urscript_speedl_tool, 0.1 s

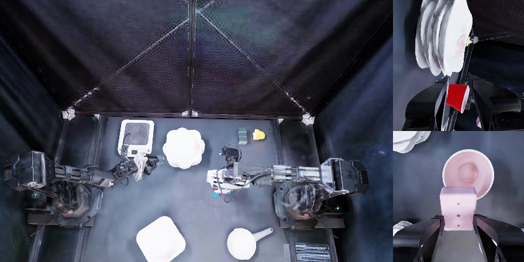R 131 1052 268, -11 99 4, 99 11 -10, 35. L -114 1118 393, 79 38 49, 27 -92 28, 22. Camera 1243, 3 90 43, 100 -3 0

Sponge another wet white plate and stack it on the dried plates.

speedl(in_tool([0.000, 0.000, 0.000, 0.00, 0.00, 0.00]), a=5) # right
rq_move(255) # right
speedl(in_tool([0.006, -0.037, 0.041, 0.02, -0.01, 0.02]), a=5) # left
rq_move(162) # left
